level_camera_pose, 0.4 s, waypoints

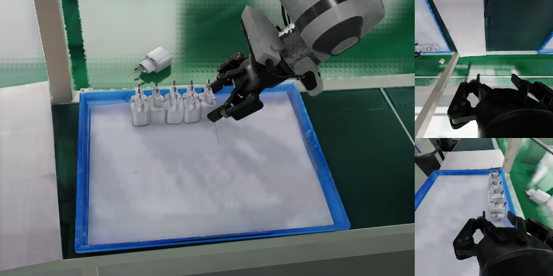R 56 672 734, -75 66 -11, -14 0 99, 65. L -496 302 519, -8 87 49, -99 0 -16, 87. Camera 706, 6 72 69, 100 -8 0
R514668434425566489486500599065 L376575380492587549401500484087

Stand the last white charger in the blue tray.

R525656435428569489484499599065 L376575380492587549401500484088
